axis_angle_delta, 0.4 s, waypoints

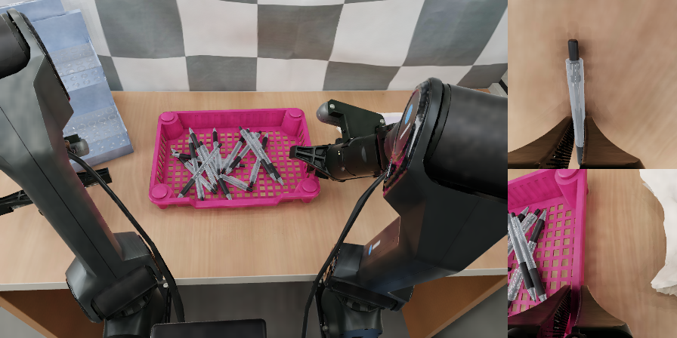R 239 -132 44, 50 34 -80, 4 -93 -37, 7. L 145 287 15, -30 -11 -95, 37 -93 0, 9. Camera -192 1 581, 62 -3 -78, -2 -100 2

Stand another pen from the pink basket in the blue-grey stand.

right position: -0.3 0.1 -0.3; rotation: 0.19 0.96 0.20 1.0; gripper: 0.1
left position: 1.6 0.6 3.0; rotation: 0.48 -0.87 0.05 9.5; gripper: 0.3
